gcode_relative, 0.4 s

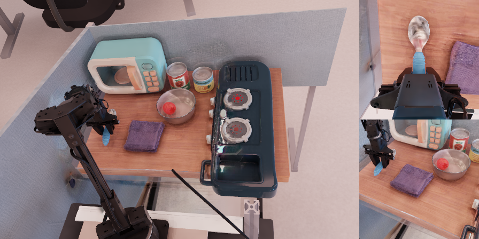R 301 166 42, 0 1 -100, 11 -99 -1, 23. Camera -198 -259 740, 59 23 -77, 14 -97 -18

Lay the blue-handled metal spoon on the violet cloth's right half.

G91 G1 X-9.0 Y-49.9 Z16.8 A-1.9 B-0.3 C0.6 S16.6
